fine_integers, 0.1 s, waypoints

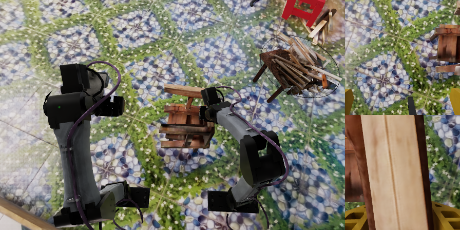R 378 -133 470, 36 -7 -93, -10 -99 3, 43. L 284 275 736, 48 1 -88, -1 -100 -2, 93. Camera -9 40 1336, 40 0 -92, 4 -100 2
37771,-13250,47004,30363,-1482,5680,4261,28351,27549,73649,-30259,235,-7782,9300

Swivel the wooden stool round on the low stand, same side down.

39339,-12538,50007,30476,-1752,7214,0,28349,27547,73654,-30259,236,-7784,9300
